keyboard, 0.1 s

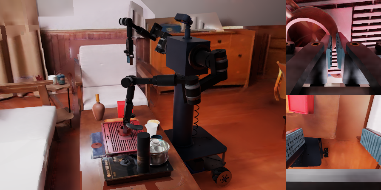R -109 530 2214, 0 100 -4, -29 4 96, 84. L -116 816 1555, -15 99 -2, 13 0 -99, 6. Camera 919, 0 34 94, 100 0 0

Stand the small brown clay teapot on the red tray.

L> r1 z29
